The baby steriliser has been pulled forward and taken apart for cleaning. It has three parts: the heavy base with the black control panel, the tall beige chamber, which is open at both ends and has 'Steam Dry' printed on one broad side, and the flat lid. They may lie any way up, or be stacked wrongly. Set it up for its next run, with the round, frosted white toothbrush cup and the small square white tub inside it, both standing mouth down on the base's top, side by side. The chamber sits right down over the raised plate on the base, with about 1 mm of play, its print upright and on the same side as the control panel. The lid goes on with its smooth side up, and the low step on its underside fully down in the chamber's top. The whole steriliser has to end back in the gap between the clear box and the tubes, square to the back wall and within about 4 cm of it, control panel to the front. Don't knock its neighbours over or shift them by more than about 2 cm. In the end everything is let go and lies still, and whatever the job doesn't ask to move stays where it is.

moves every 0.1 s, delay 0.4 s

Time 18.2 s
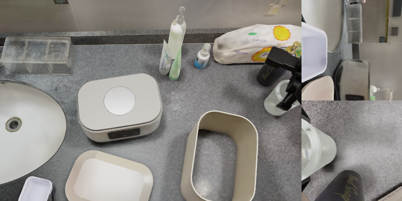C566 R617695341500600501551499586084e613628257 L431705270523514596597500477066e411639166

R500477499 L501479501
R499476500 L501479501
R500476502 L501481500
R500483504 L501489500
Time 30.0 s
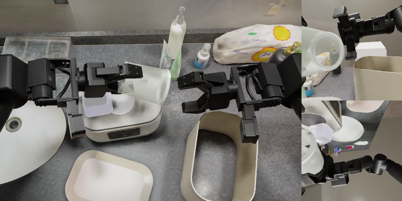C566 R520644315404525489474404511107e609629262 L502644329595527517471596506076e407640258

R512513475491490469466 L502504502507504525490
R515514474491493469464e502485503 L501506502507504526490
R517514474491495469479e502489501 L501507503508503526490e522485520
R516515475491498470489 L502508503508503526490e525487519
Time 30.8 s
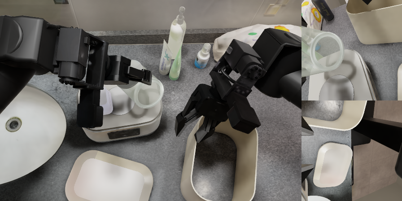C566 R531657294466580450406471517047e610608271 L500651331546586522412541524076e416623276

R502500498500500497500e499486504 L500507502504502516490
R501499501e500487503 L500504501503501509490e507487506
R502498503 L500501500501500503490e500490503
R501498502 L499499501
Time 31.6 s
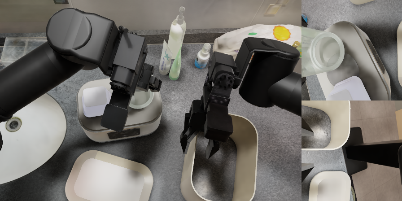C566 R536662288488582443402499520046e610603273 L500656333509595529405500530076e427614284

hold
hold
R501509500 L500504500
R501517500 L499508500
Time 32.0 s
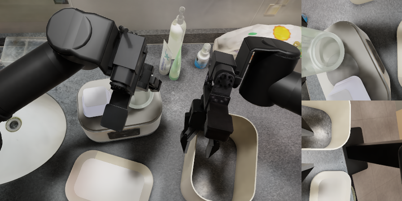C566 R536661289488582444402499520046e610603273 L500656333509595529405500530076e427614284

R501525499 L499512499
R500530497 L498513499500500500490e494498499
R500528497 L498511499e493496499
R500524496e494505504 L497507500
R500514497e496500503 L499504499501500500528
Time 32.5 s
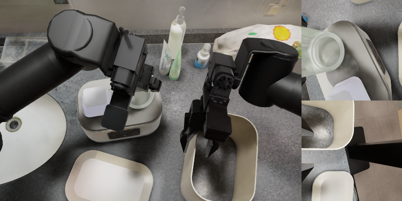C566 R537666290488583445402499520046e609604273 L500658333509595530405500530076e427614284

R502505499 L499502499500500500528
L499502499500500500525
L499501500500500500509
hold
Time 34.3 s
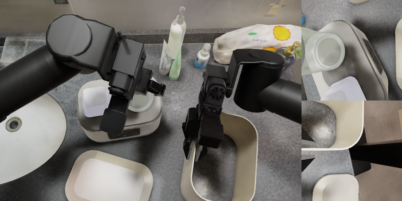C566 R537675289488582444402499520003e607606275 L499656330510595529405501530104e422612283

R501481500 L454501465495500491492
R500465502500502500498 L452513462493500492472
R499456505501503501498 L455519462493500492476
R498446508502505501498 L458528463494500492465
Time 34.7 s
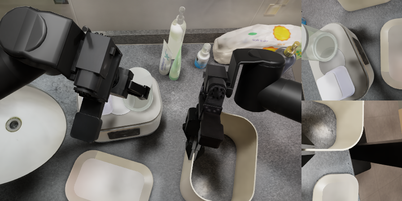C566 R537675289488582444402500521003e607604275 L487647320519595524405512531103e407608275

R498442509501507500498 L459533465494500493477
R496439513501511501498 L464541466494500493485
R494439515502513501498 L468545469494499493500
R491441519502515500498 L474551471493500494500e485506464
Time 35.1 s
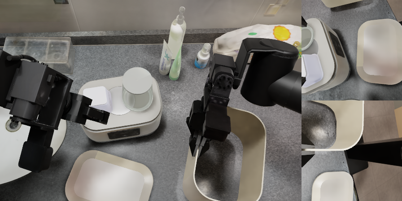C566 R537662289486581443403501524003e609599273 L472653306531594516408525530074e390610259

R488443522502517500498 L478554474494500495500e491508472
R483448527502519500498 L485556478495499495500
R478451532502521501498 L488555481496499497500
R471458536502521501498 L494547485497500498500
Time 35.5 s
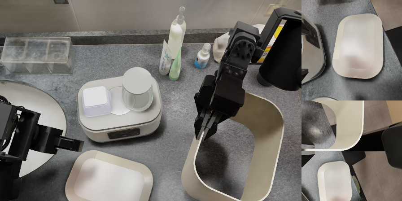C566 R534636295476581447410501543003e612588271 L458671292542590509412539528055e379611240

R468464539502521500498 L496540489
R463473541501520500498 L499522495
R461478543501520500498 L501508497
R459485542501520500498
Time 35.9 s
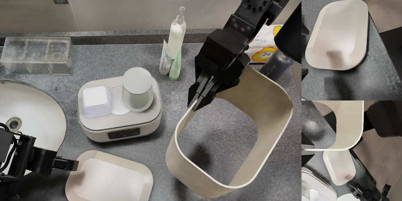C566 R527620305463581455424501565003e610580272 L453690285547588506414544526055e377613233

R458488542502520501498e464495521
R456492541501519501498e460500521
R454497540500518501498
R455502537499515500498
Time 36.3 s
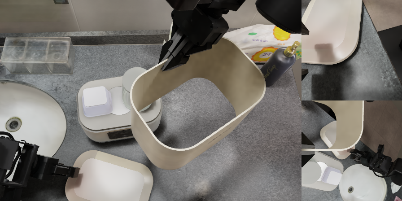C566 R510610323451582470449501586003e596573279 L453698283548588504415545526055e378616232

R457502535500512501498
R464503529500509501498
R471503524499506501498
R485502514
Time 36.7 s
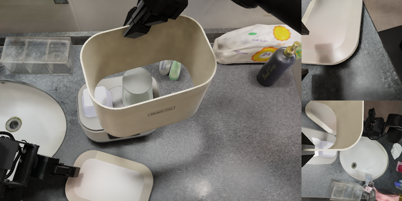C566 R494609337446582484471500596003e582572285 L453698283548588505415545526055e378616232

R495502505
hold
hold
hold
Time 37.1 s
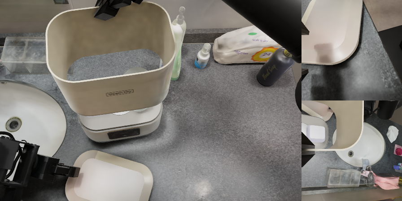C566 R479609348444582490482500598003e565572289 L453698283548588505415545526055e378616232

hold
R500509499
R500516498
R501528498500499499498
R501534498
R501542498
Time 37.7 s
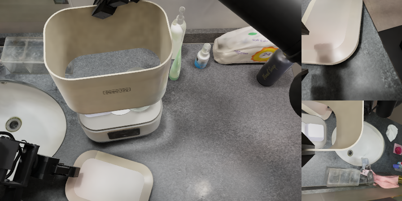C566 R479610348443582490482500598003e564574289 L453698283548588505415545526055e378616232

R501544498
R501542498
R500537499e505527502
R500528499e503523502
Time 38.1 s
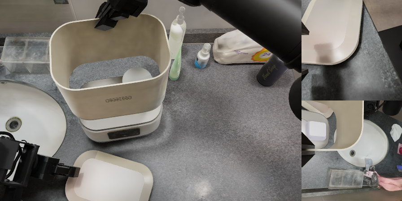C566 R480621348444582490481499598003e566578290 L453698283548588505415545526055e378616232

R498520497
R499508499
hold
hold
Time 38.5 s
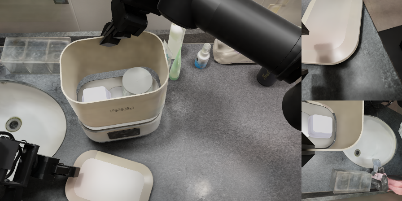C566 R480636348445583490481499598003e568586291 L453698283548588505415545526055e378616232

hold
hold
hold
hold
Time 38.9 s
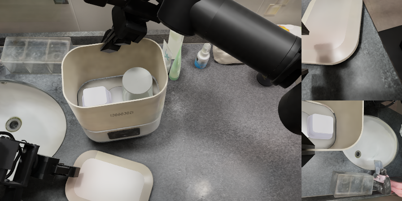C566 R480640347444582489481500598003e568590292 L453698283548588505415545526055e378616232

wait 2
R500501500
R500503500
R500505500
R500507500
R500508500
R500509500
R501508500
R501507500
R501505500
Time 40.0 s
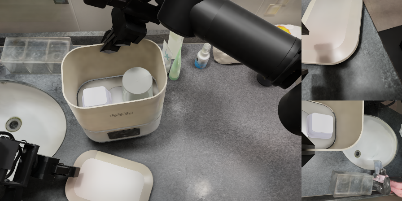C566 R480642347444582490481500598003e568591292 L453698283548588505415545526055e378616232

R501504500
R501503500
R501502500
R501502500
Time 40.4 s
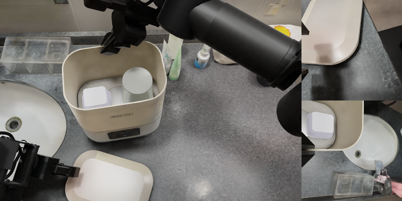C566 R480643347444582490481500598003e568591292 L453698283548588505415545526055e378616232

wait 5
R500500500501500501534
R500500500501500501534
R500489499500500500527
R500478498500500500509
R507466496502495503500
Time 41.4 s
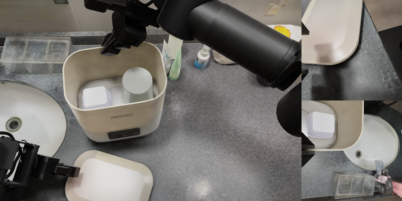C566 R480644348444582490481499598006e568592292 L453698283548588505415545526055e378616232

R514461492503491506500
R527468487504485510500
R534474479505480513500
R543487474505478516500
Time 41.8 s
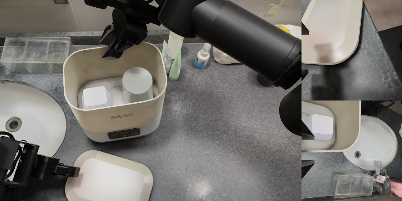C566 R480638346443581487478500598036e572590291 L453698283548588505415545526055e378616232

R544496468505476518500e541536482
R546503466507476519500e537542479
R544505464508477521500
R543512461510480521507
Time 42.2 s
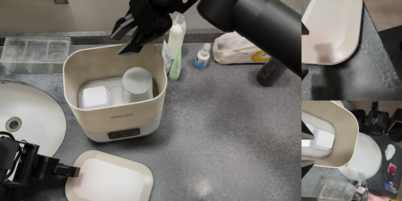C566 R491627340435573477457490590036e584591288 L453698283548588505415545526055e378616232

R542517460512482521507
R539524456514485519514
R536529455515488517511
R530535453518492514511
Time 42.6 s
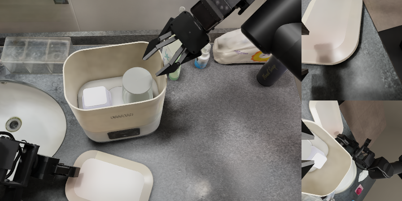C566 R510627326428557459435466567036e599605280 L453698283548588505415545526055e378616232

R524539454520495511506
R517542454522498506500
R511545456523502503500e525516450
R503546457521505498500e526512443
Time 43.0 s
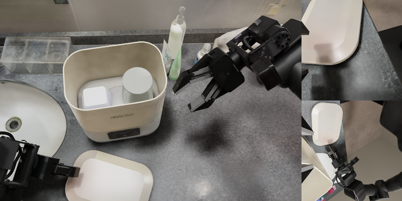C566 R526636309424546455436436542051e610616269 L453698283548588505415545526055e378616232

R495548458519509493500
R486547461516512488500
R479547462513513484500
R470546463510514482500
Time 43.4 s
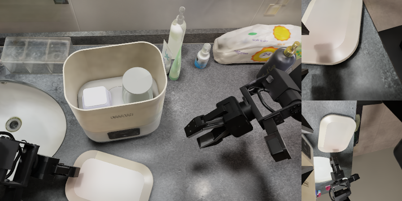C566 R533655292421554471441421517055e620621252 L453698283548588505415545526055e378616232

R464544464509515482500
R458541466508515484500
R453537468506514486500e456578476
R456529474504512489500e449573476
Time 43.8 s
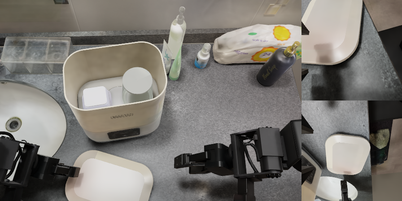C566 R528676281431573503428432512055e628620233 L453698283548588505415545526055e378616232

R461523479503510492500
R479513488501505496500
R490504491
hold
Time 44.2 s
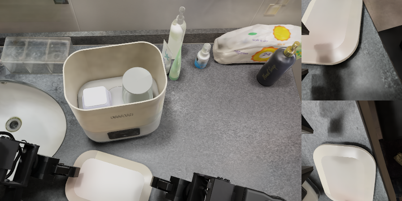C566 R515693272457586528415451520055e620639225 L453698283548588505415545526055e378616232

hold
R499504499 L501504499
R498509499 L502509499
R497513499 L502513498
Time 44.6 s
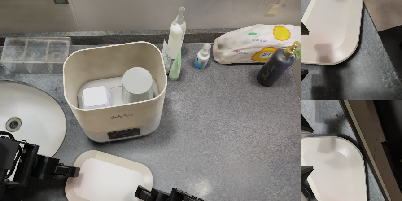C566 R508698268463587532414455525055e609651221 L453698283548588505415545526055e378616232

R497513499 L503513498
R497512499 L503512497499499500500
R497512499 L503512498
R498507498 L501508499
R499502498 L501503499
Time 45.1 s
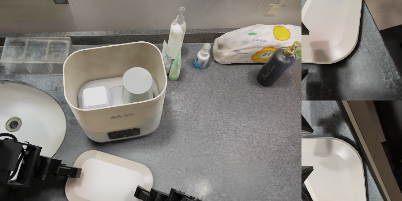C566 R507701268463587533414455525055e608652220 L454701283548588505414545526055e378618233

hold
hold
R497501500 L502501499
R494502501 L505503498
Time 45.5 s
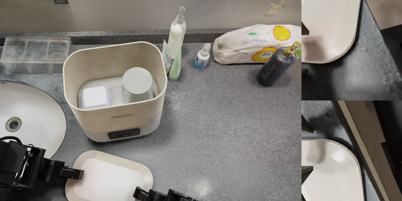C566 R506705268463587532414455525055e607652220 L455705282548588504414545524055e379620233

R492504502 L507504497
R492503504 L508503496
R494501505 L507502497
R495500506 L506502497
R496499504 L504500498
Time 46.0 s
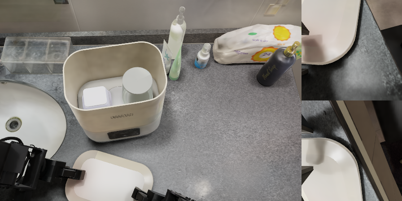C566 R505706267463587532415455525055e606653219 L456706282548588505414545524055e380620233

R497497504 L504497498
R498489504 L505489497
R498481504501498501500 L505481497499499499500
R497465507502496502500 L504467497500497499500
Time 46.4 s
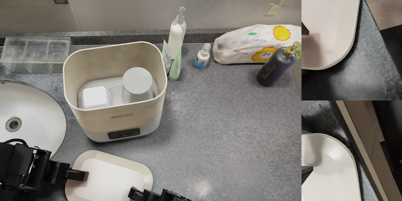C566 R503707268463587532414455525056e604655220 L458707282547588505414544524055e380621233

R499454510502494501500 L504457496501496499500
R500444512503492502500 L504448494501494499500
R501439514504491502500 L505444492501492498500
R502437515504490502500 L506442491501491498500
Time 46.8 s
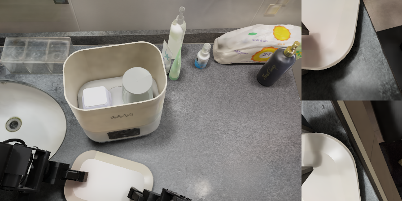C566 R503702267464588529413456524056e604654223 L458701280546588505413544521055e378617232

R501436515504489502500 L505442490500491499500
R501436516504489502500e498490538 L506441490501491499500
R500436517504489502500e496487541 L506441491501490499500
R499437520504488503500 L506443492501489499500
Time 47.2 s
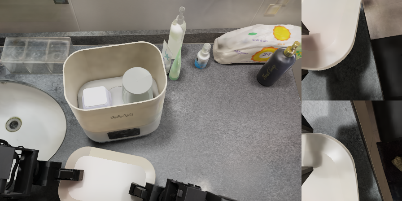C566 R504684269461589525411457515056e606651230 L458683278546588510411544512056e375607227

R499437521504487503500 L507443494502489499500
R500440525504489502500 L508444499502491499500e503467484
R500441527504490502500e500459547 L509445504502492499500e503477492
R499445531503493502500e503454542 L508451515501494500500
